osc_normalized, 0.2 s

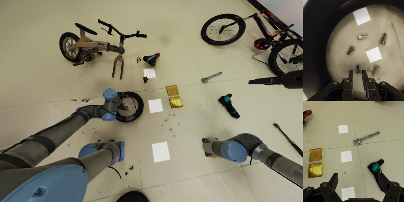R 370 -517 422, 48 -2 -87, 0 -100 2, 87. L 336 336 23, 0 0 -100, -26 -97 0, 24. Camera 105 87 807, 37 -3 -93, -1 -100 3

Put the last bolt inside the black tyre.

[0.000, 0.000, 0.000, 0.000, 0.000, 0.000, -1.00, -0.015, -0.049, 0.196, 0.000, 0.000, 0.041, 0.47]
